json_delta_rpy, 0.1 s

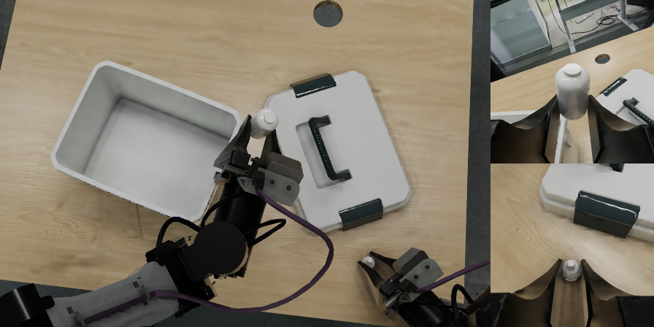R 182 -197 18, 67 68 -31, 71 -71 -1, 19. L 326 -5 189, 98 -18 4, -16 -94 -28, 30. Camera 99 -13 949, 23 3 -97, 12 -99 0

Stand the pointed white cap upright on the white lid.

{"right": {"position": {"x": -0.2, "y": 0.0, "z": -0.4}, "grip": 0.00}, "left": {"grip": 0.00}}
